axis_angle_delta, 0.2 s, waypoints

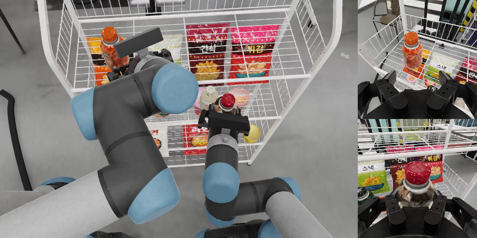R 359 -156 484, 86 -21 -47, -24 -97 0, 60. L 417 80 650, 68 32 -66, 42 -91 -1, 85. Camera -13 -1 1238, 42 -3 -91, -7 -100 0

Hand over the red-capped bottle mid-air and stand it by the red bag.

right position: 0.4 -6.1 -8.6; rotation: -0.02 0.00 -1.00 18.6; gripper: 2.1
left position: 0.1 2.4 -2.6; rotation: 0.36 -0.91 -0.21 12.2; gripper: 8.5
